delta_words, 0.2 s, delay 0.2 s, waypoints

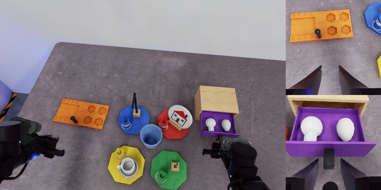R 297 699 204, 9 64 76, 99 -1 -11, 34. L -299 584 182, 15 82 56, 97 0 -26, 25. Camera 782, -1 86 51, 100 1 0

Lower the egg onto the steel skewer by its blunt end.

R right 13 up 64 away 14 tipnear 13 tipleft 1 open 1 L right 0 tipaway 0 open 1
